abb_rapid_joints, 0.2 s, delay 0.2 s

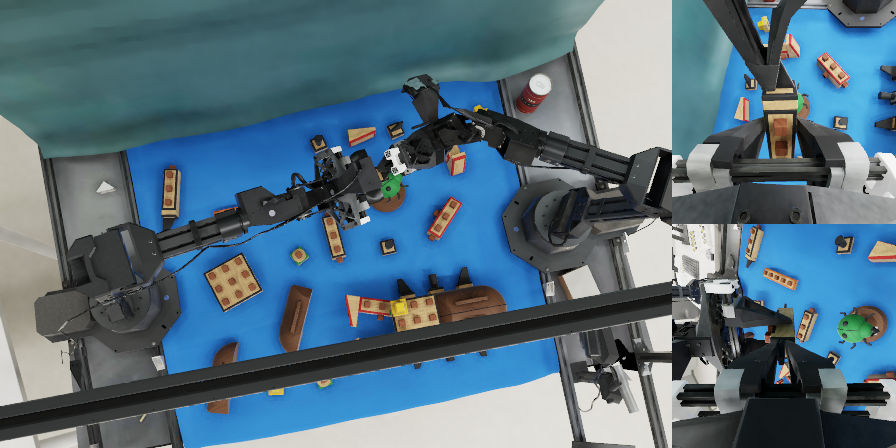R joints -34 -20 27 32 45 32, 130 -104 270, 0 70 -72, 30 -68 -67, 5. L joints 11 10 2 12 36 -3, 123 -62 224, 28 -63 -73, -96 -20 -19, 31. Camera -193 47 1399, 20 -3 -98, -18 -98 0
T_ROB_R: MoveAbsJ [-34.3,-20.1,26.8,32.4,45.4,32.3], vmax, fine, tool0;
T_ROB_R: g_MoveTo 5.0;
T_ROB_L: MoveAbsJ [11.0,10.3,1.6,11.9,35.6,-3.4], vmax, fine, tool0;
T_ROB_L: g_MoveTo 30.9;

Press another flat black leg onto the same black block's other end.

T_ROB_R: MoveAbsJ [-33.9,-20.2,26.4,31.5,45.7,33.4], vmax, fine, tool0;
T_ROB_R: g_MoveTo 0.0;
T_ROB_L: MoveAbsJ [10.4,10.0,0.7,12.2,34.3,-3.4], vmax, fine, tool0;
T_ROB_L: g_MoveTo 0.0;
